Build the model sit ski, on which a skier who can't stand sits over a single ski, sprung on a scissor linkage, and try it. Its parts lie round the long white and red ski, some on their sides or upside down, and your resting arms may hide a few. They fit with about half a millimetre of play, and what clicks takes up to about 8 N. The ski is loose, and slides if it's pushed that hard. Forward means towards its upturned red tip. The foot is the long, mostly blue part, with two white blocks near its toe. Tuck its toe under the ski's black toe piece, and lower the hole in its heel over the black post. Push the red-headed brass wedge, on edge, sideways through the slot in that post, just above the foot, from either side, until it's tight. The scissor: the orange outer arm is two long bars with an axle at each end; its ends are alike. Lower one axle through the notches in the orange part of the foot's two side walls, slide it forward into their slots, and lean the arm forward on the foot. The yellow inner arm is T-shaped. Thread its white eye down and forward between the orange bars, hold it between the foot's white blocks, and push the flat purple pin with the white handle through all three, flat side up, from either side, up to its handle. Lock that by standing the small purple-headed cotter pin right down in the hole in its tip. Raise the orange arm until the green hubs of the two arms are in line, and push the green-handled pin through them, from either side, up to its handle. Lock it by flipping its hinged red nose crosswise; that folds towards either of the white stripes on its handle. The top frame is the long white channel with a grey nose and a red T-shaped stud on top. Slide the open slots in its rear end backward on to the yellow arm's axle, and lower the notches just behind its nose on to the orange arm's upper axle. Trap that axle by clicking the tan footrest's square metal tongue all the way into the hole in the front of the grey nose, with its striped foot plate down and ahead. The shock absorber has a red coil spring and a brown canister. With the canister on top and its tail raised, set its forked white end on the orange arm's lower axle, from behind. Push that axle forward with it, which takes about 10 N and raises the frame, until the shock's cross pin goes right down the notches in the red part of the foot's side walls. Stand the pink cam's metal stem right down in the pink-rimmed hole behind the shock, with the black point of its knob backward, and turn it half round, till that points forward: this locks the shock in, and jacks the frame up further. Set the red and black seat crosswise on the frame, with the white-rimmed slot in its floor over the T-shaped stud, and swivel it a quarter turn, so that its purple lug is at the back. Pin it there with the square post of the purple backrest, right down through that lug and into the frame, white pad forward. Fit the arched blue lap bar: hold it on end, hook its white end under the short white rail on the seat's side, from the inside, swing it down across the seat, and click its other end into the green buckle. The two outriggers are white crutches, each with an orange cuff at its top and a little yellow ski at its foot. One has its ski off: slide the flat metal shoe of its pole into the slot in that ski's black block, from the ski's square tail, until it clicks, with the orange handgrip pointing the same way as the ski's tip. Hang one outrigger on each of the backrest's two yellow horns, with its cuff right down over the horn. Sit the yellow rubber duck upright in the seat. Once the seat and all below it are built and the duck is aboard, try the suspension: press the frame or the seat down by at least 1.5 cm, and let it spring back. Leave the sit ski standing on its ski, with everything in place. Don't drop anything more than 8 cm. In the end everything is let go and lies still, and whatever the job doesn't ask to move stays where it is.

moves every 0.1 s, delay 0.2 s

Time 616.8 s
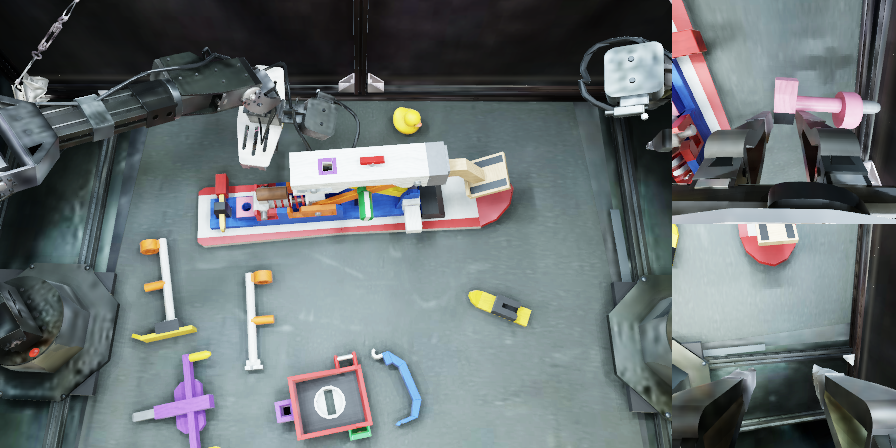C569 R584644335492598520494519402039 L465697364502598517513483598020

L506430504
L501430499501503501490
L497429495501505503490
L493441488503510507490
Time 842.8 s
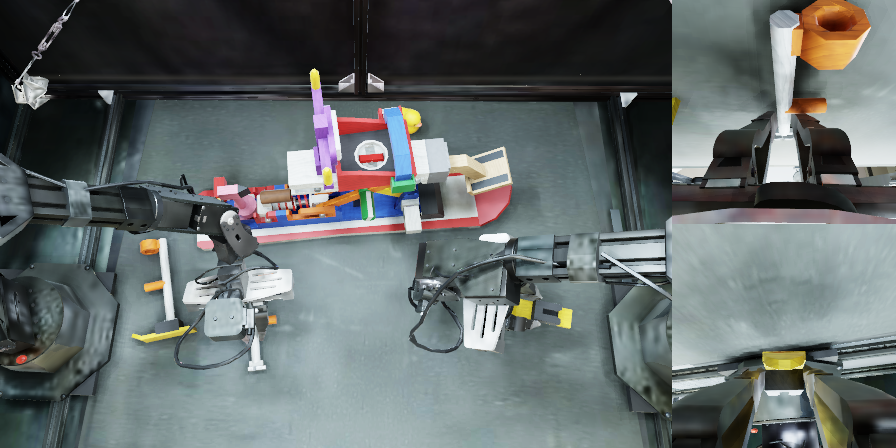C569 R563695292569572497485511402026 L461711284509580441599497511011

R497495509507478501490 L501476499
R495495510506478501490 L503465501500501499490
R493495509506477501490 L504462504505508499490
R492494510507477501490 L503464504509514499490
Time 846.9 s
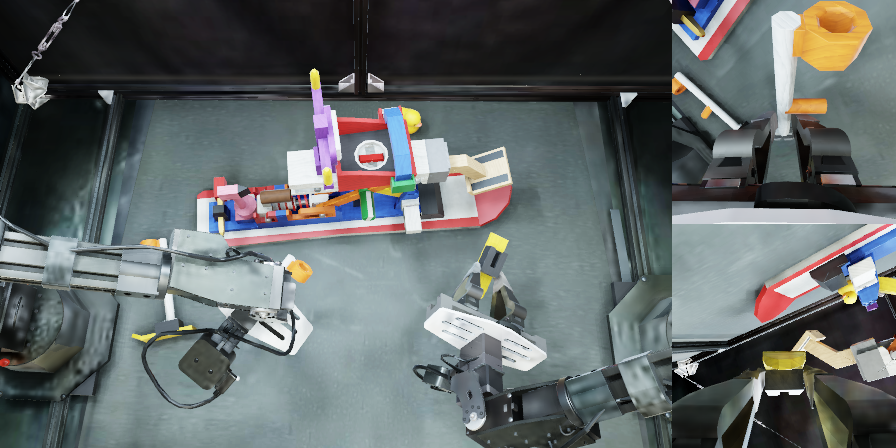C569 R544684304515546588588535467026 L463691292473596510578528444011

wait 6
R493497501504493498490 L505494505506505500490
R485493502507486496490 L509490509513509501490
R481492501510482495490 L513486509517513502490
R480492501511481494490 L514487507519514502490
R480492500511481493490 L516486508520513502490
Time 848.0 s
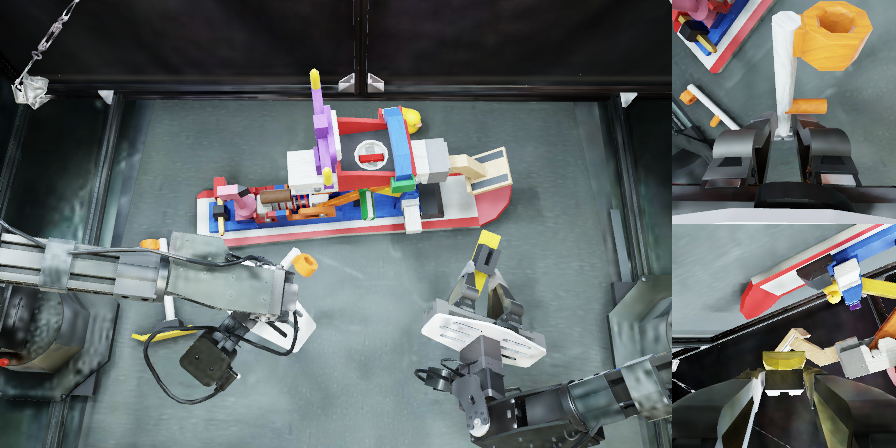C569 R540682305504539592592534481026 L466686295476594523574533442011

R480493501512481492490 L517485508521513502490
R480493500512481492490 L519483507522512501490
R479493499513481492490 L520482505522511500490
R478494497513481491490 L521480503522511500490
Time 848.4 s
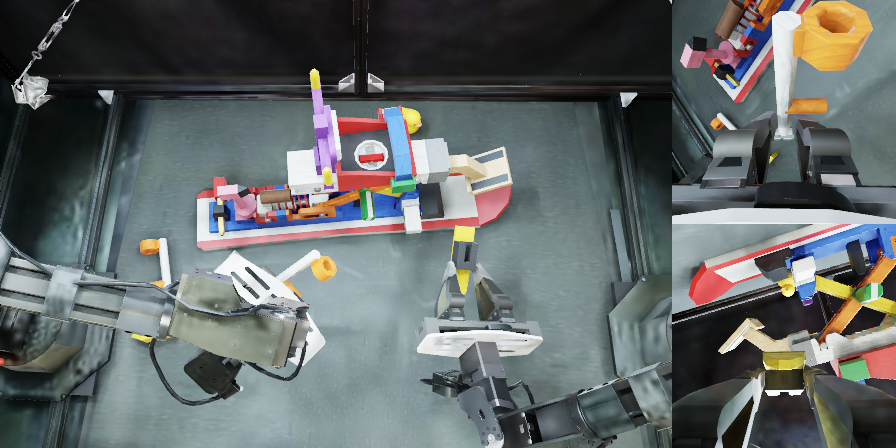C569 R533678305485527595596527507026 L472680298481586548566547441011

R478494496514482491490 L521479503522510499490
R478494495514482491490 L522477500522510499490
R478495494513482491490 L523475499522510498490
R477495492514483491490 L523474496523509497490
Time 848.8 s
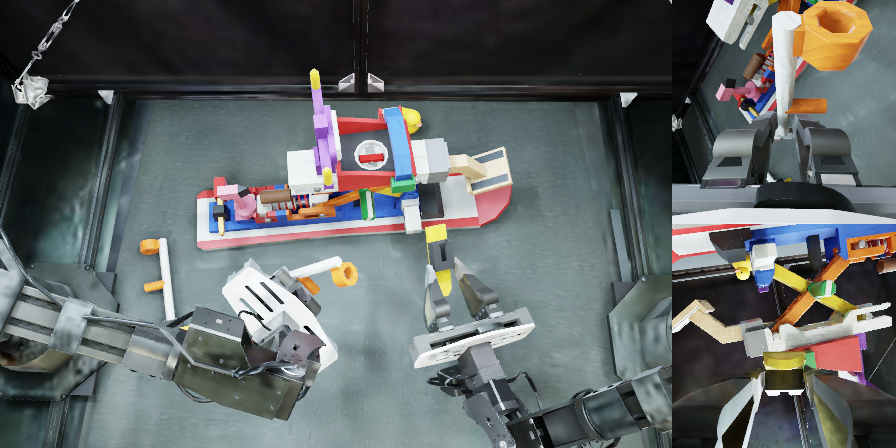C569 R525674303466515593593515532026 L480671299491571570561560448011

R477495491514483491490 L523472494523508496490
R478496491514483491490 L523471491523508495490
R478496490515483491490 L523469489523508494490
R478496491516484492490 L522468485523508493490
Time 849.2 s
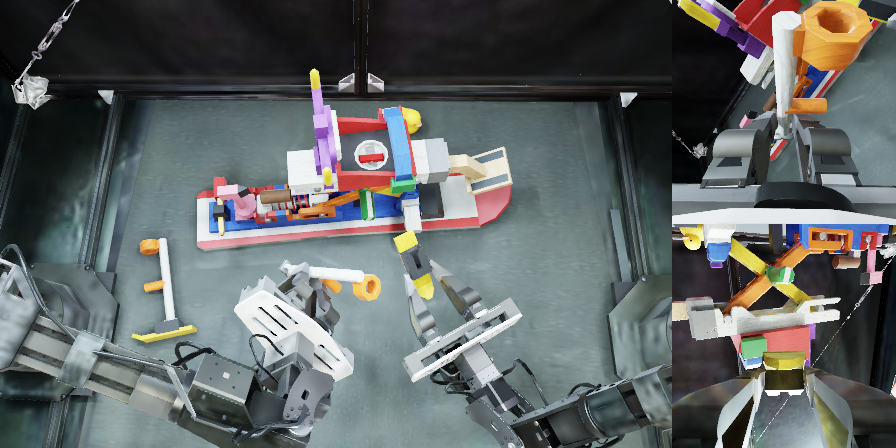C569 R517671300447505585585500553026 L487661298502551586561568459011

R480497492515485492490 L520469484522507493490
R486499496511490494490 L514479487516505495490
R489501496510492494490 L512483488513504496490
R489501495510492494490 L511485488512504496490
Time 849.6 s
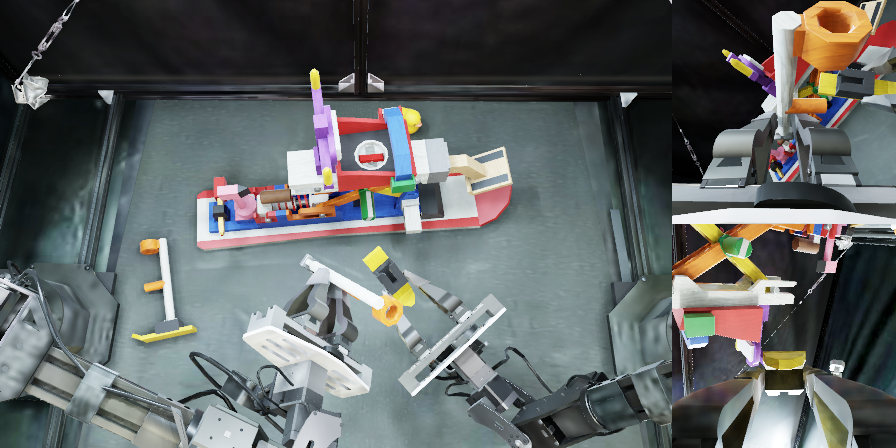C569 R510669296432497573573484567026 L494651293512529595564570470011

R490502495510492494490 L510485487512503496490
R493503498507495496490 L508490488510503497490
R493504498507495496490 L508495489508503498490
R494505498507495496490 L509500490506502498490
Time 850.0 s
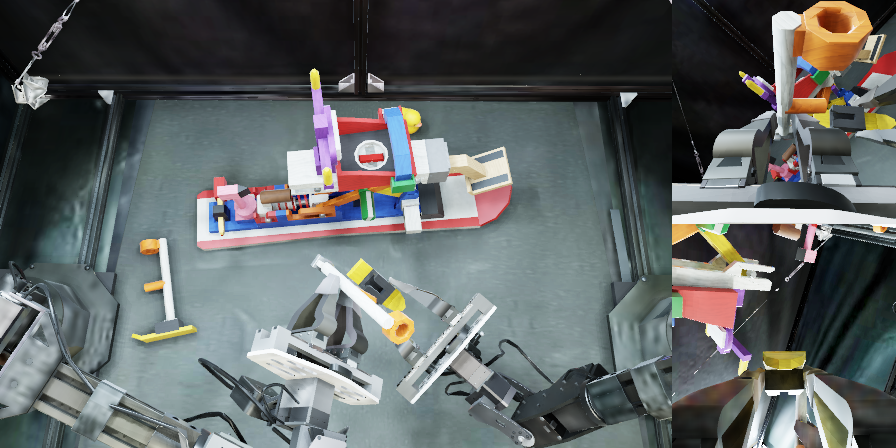C569 R506667293425494566565475572026 L496646290516518597567570476011

R494505498507495495490 L509501491505502498490
R496505501505498496490 L507501493504502499490
R499505503503500497490 L506504494503502500490
R500505504 L506506495
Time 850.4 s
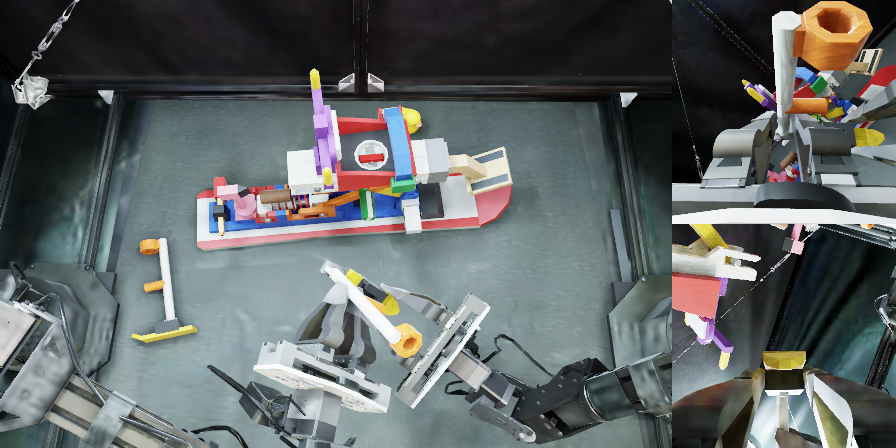C569 R504667290421492560559468574026 L499645289518513598569569478011

R500505505 L505506495
R500505505 L505505495
R500505504 L505505496
R500505505 L504504496
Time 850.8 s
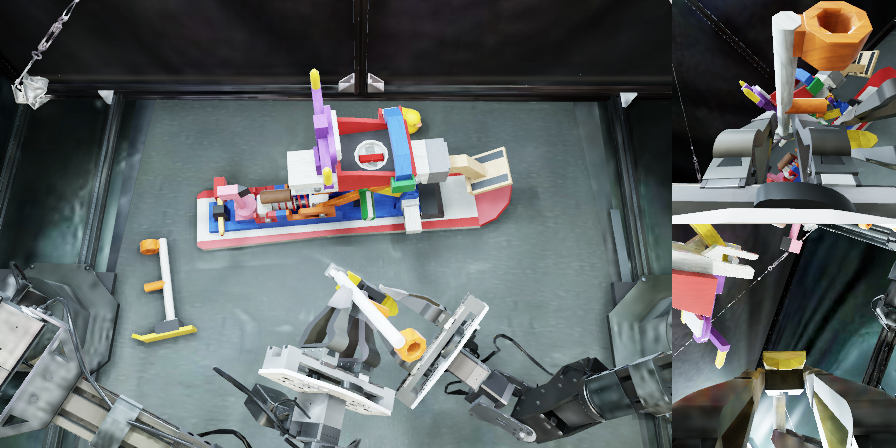C569 R504667290420492560559468574026 L500647288518513598569569478011

R500505504 L503503497
R500505504 L503503497
R500505504 L503502497
R501503504 L502501496
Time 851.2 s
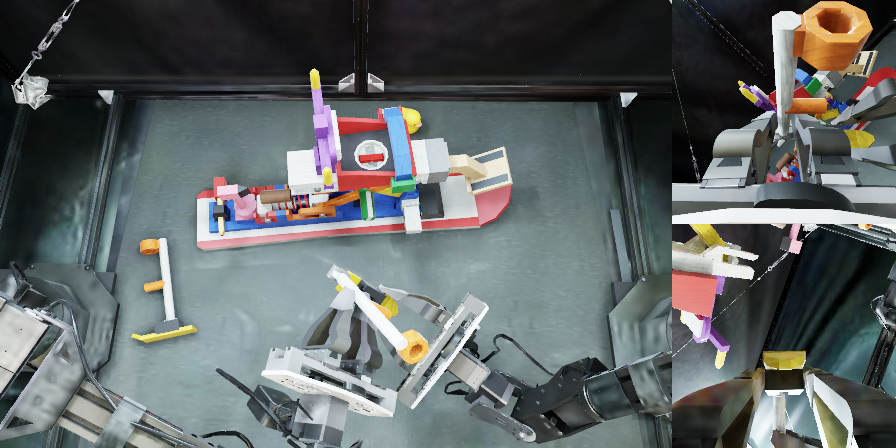C569 R504668290420492560559467574026 L500647288518513598569569478011

R500502503 L502501496
R501501502 L502501496
L502501497
L502501496
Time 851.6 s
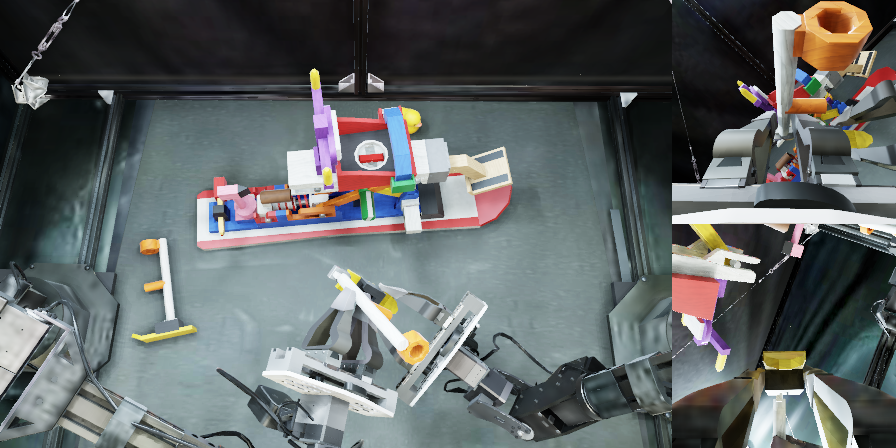C569 R504668291421492561559466573026 L500648288518512598569569478011

L502501497
L501500497
L501500498
hold
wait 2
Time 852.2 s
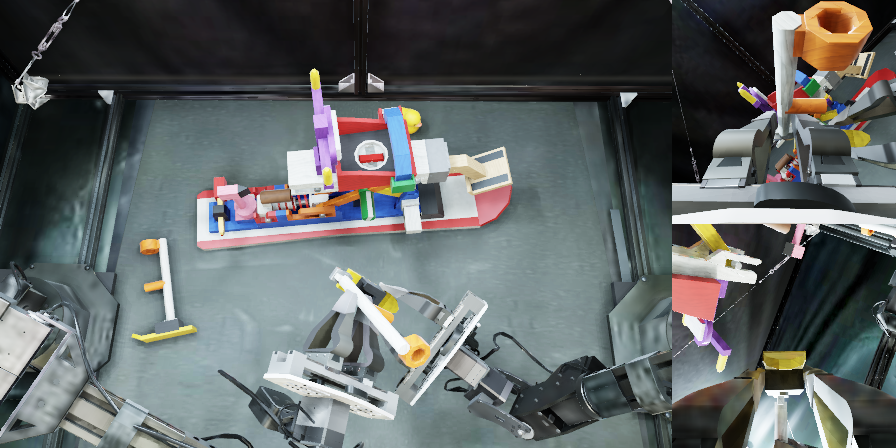C569 R504669292421492561559466573026 L501648287519511598569569478011

L500502499
L501503499
L501504499
L502504499
L502505498
L502505498500501500490
L502504499
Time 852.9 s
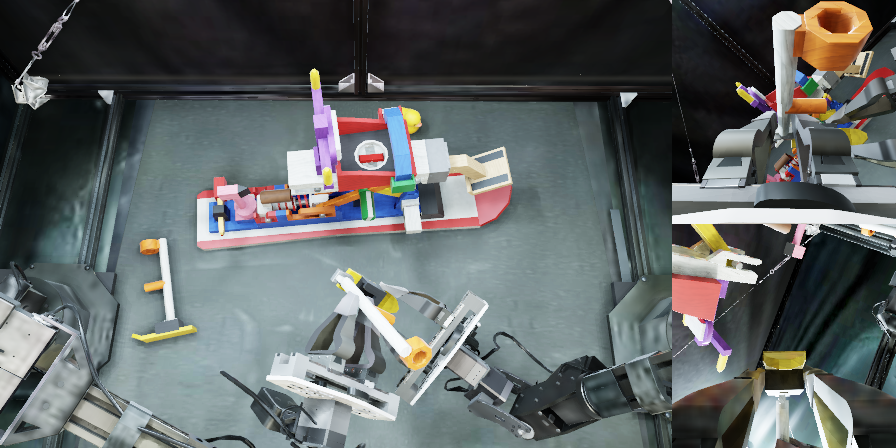C569 R504669292421492561559466573026 L501649287519511598569570479011

L502505499
L501505500
L501505500
L501505501
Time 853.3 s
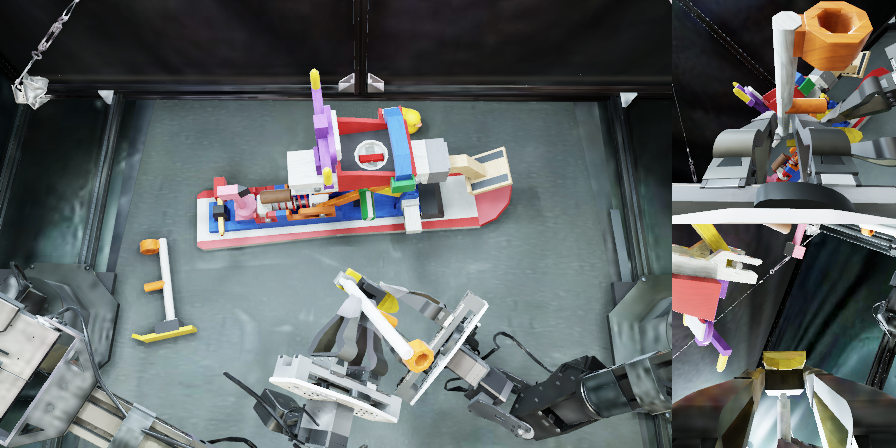C569 R504669292421492561559466573026 L502650286520511597569569478011

L501506500
L500504501
L500503501
L500503501
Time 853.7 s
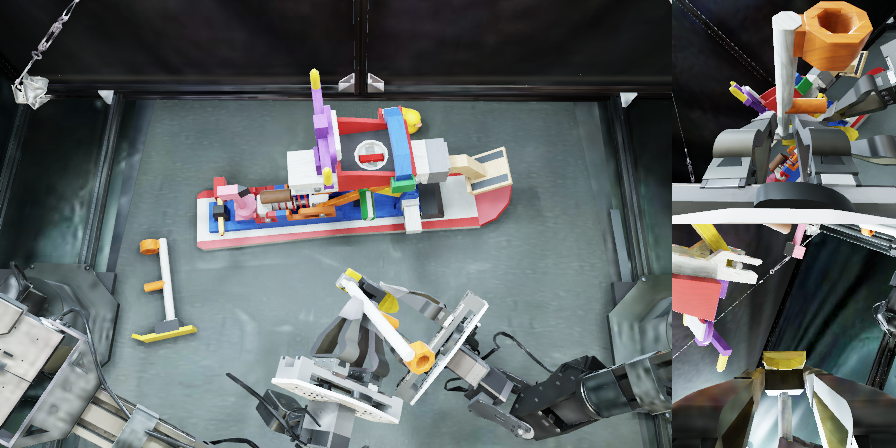C569 R504669292421492561559466573026 L502651286520511597569569478011

L499503501
L499502500
L499502501
L499502501
L499503501
L499502500
L499502501
L499502501
L499502501
L499502501
L500502500
L499502501
L500502501
L500504502500501501490
L501504501
L501505501
L501504501
L502505501
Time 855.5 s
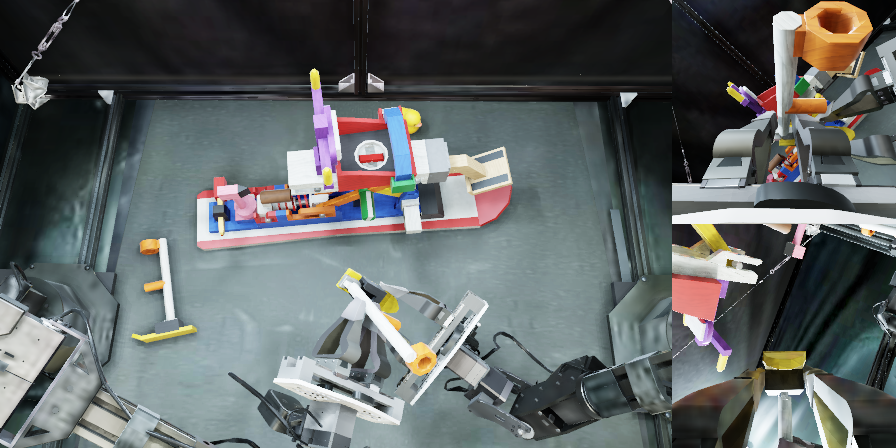C569 R504669292421492561559466573026 L503652286521511597569569477011

L502505501
L503505501
L502505501
L502505501
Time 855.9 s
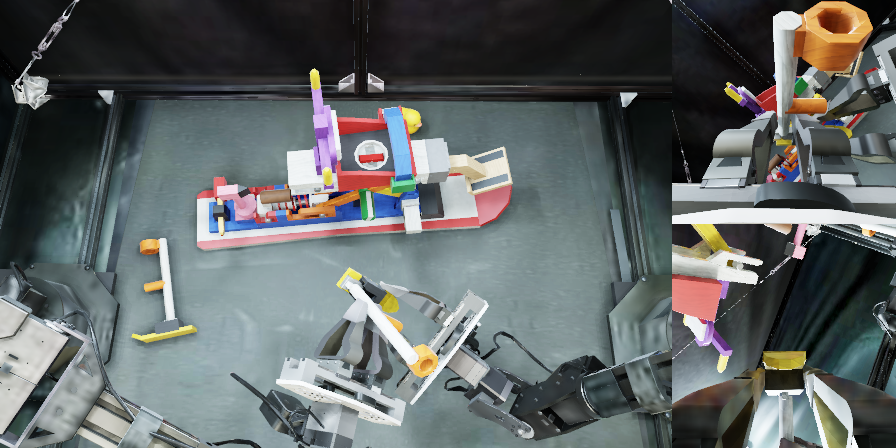C569 R504669292421493561559466573026 L504653286521511597568569477011

L502505501
L501504501
L500503502
L500503502
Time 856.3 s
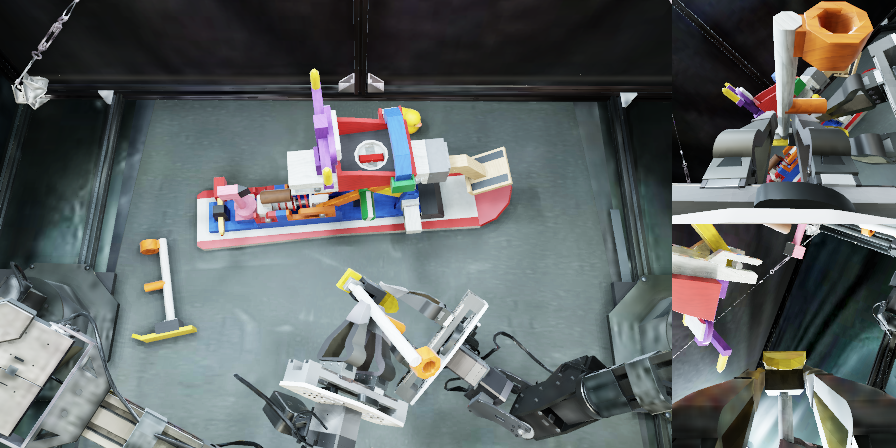C569 R504669292421493561559466573026 L504653286521511597568569477011

L500503502
L500502502
L500503501
L500503502
L500503502
L500503501
L500503502
L500503502
L500503502
L501504502
L503505501
L504506500
L504506500
L504506500
L504506500
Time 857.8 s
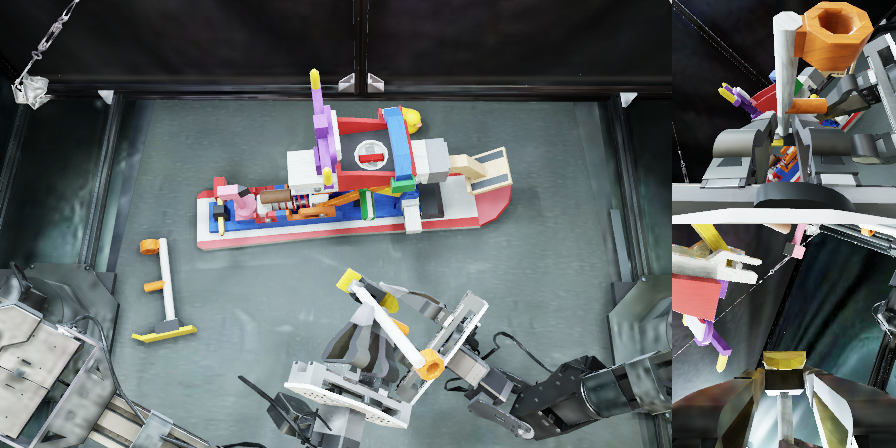C569 R504669292421493561559466573026 L506655285521511597569569477011

L504506499
L505506499
L505507499
L505507499
